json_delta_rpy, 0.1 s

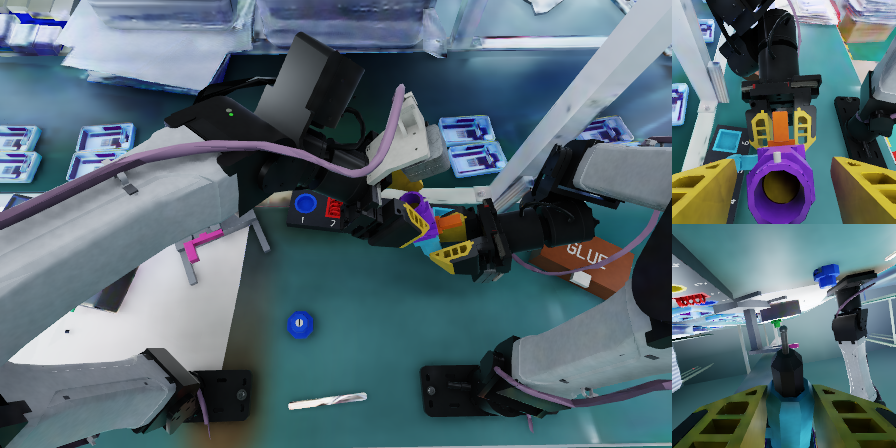R 193 -149 126, -5 94 -35, -99 1 17, 26. L 209 -99 227, -11 -85 -51, -99 4 15, 57. Camera 22 2 590, 41 -1 -91, -2 -100 0

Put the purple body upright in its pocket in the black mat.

{"right": {"grip": 0.06}, "left": {"position": {"x": 0.0, "y": -0.1, "z": 0.4}, "rotation": {"roll": -0.1, "pitch": 0.0, "yaw": 0.2}, "grip": 0.62}}
